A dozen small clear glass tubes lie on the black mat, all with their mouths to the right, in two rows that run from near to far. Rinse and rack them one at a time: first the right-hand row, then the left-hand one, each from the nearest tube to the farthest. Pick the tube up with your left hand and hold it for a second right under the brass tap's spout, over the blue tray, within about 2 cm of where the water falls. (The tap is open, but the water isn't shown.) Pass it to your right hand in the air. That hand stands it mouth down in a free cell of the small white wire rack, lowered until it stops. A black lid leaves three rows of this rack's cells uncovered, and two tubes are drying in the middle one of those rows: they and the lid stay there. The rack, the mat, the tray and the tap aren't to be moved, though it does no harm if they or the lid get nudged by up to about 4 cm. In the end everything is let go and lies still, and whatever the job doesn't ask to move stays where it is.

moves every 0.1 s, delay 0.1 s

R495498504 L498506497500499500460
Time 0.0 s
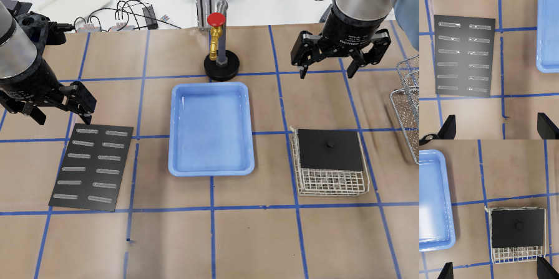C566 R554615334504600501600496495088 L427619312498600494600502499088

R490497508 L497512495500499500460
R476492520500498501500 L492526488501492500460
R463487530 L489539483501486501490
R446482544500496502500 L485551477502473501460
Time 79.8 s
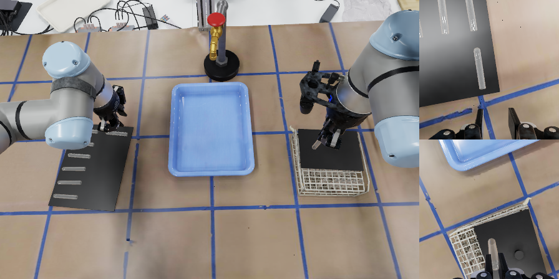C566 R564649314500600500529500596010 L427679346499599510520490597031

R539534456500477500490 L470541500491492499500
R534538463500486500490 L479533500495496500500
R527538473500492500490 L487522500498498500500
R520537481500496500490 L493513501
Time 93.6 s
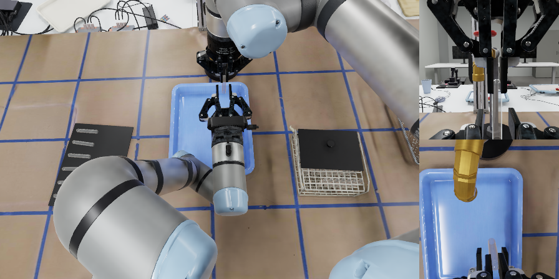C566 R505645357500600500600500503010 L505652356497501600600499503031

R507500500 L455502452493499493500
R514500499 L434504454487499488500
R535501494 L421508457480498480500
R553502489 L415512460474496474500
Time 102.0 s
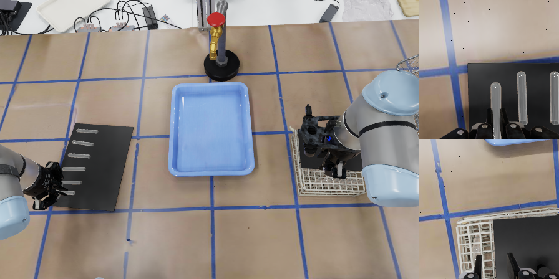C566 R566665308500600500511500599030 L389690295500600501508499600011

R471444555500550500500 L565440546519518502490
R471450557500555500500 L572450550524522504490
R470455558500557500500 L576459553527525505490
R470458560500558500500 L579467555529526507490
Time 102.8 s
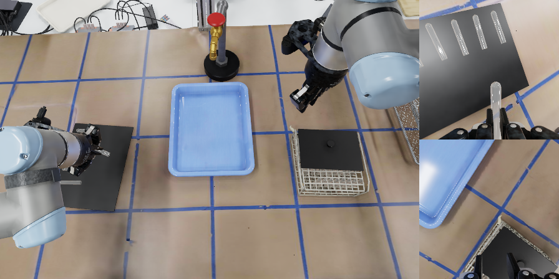C566 R552641336500600500584500554030 L422668320498592540543465583011

R470471558500549500500 L583487556530524515490
R473474553500538500500 L583489556530523517490
R475477549500529500500 L583489557530522519490
R480482539500519499500 L582490556530521520490
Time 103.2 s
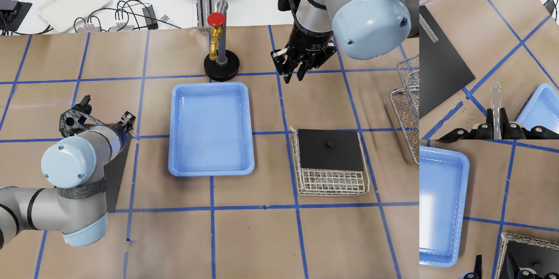C566 R544634350500600500599500516030 L441665334498578562564453561011

R484487531500511499500 L582491556530519522490
R490491520500506499500 L582492556530518523490
R494495512500503500500 L582494557530516524490
R497497506 L582496557529514523490
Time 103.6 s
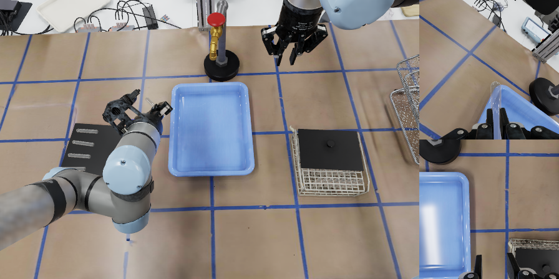C566 R540630358500600500600500504030 L460662348497560580581454537011

R498499503 L583497558527512523490
L580499556522509519490
L577501555518507516490
L567503548512504511490
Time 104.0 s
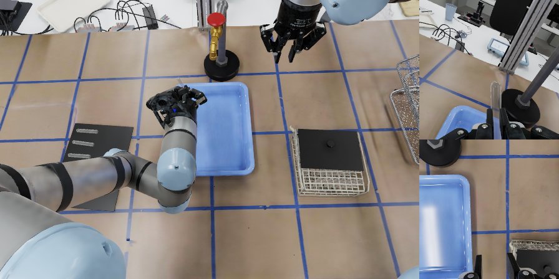C566 R540630359500600500600500503030 L480661363497539592592464518011

L558504543508503507490
L544505532504501504490
L533505524502501502490
L521504515
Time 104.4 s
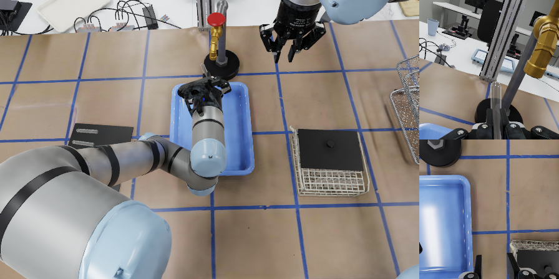C566 R540630359500600500600500503030 L494661374497531595594470513011

L512504509
L506503505
L503503502
L502503501
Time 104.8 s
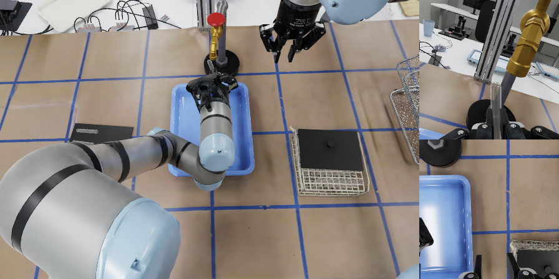C566 R540630359500600500600500503030 L498661377498531595595470512011

L501503500
L501502500
hold
hold
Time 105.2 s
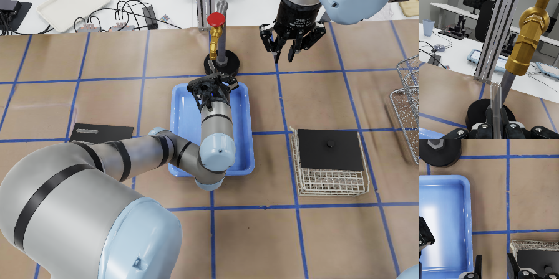C566 R540630359500600500600500503030 L499662377498531595595470512011

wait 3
R495500500
R488500499
R470501498 L500500495502500502490
R453502498 L500499490504501504490
R434504497 L502497476509502509490
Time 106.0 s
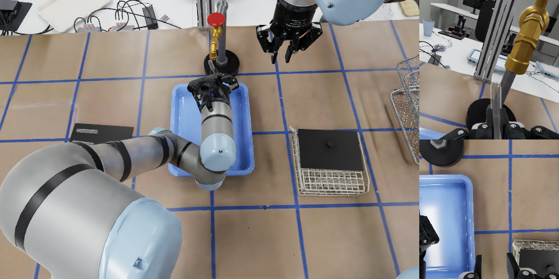C566 R537630359500600500600500503030 L499662377497531595595471512011

R421506496 L504495464513503514490
R417509495 L508488455518504518490
R417512495 L512482449520504521490
R435522496 L515477455520503521490
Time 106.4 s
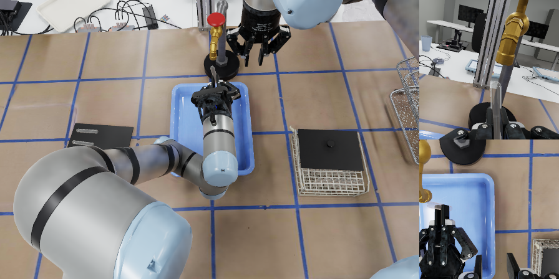C566 R519631358500600500600500503030 L500660369497521598598480507011

R452531497 L516475461518502520490
R470535498 L514478472514501515490
R483537499 L512482481511500511490
R491532499 L508488489507500507490
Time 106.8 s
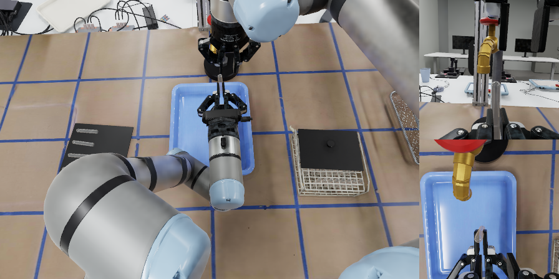C566 R506637357500600500600500503030 L503654360497505600600495503011

R496525500 L505493494504500504490
R498517500 L503496497502500502490
R499510500 L501498498
R499506500
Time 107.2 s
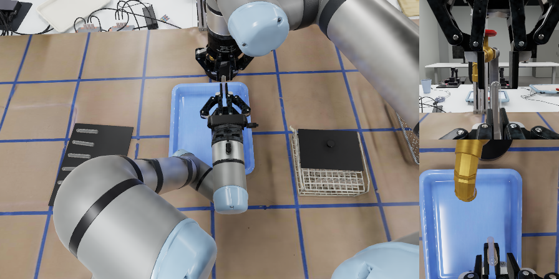C566 R505644357500600500600500503030 L505652358497501600600499503011

R499503500
R499502500
hold
hold
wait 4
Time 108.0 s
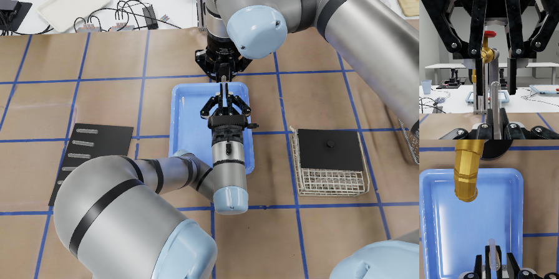C566 R505645357500600500600500503030 L505652357497500600600500503011

R501499501500500500470
R501499501500500500470
R501499501500500500470
hold
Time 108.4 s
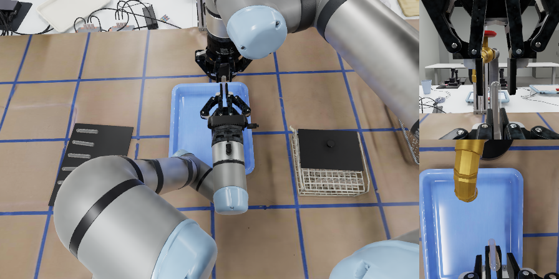C566 R505645357500600500600500503024 L505652357497500600600500503011

R501499501500500500481
R501499501500500500490
R501499501500500500490
R500499501500500500490 L500500500500500500520
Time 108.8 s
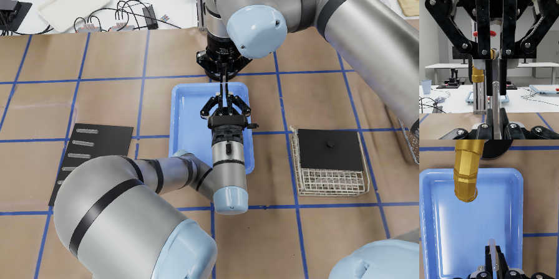C566 R505645357500600500600500503010 L505652357497500600600500503011

L500500500500500500520
L500500500500500500520
L500500500500500500520
L500500500500500500516
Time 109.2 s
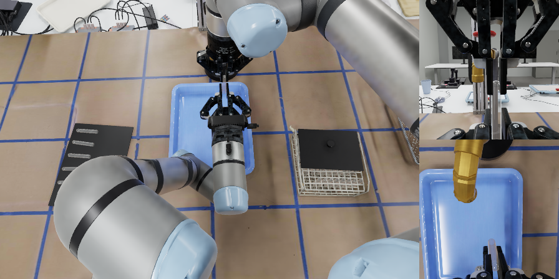C566 R505645357500600500600500503010 L505652357497500600600500503023

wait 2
L500500493
L499500486
L489500470499500499500
L480498456
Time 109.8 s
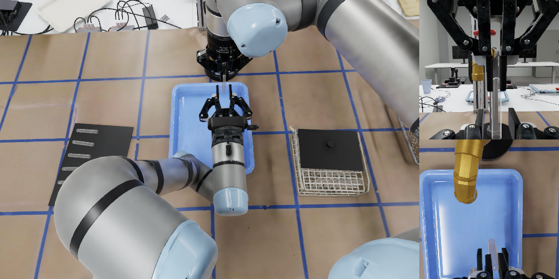C566 R505645357500600500600500503010 L505653356497501600600500503031

R507501499 L456499454493499492500
R514501499 L435502457488499487500
R534501494 L422506462480497479500
R552499490 L416509466474496473500
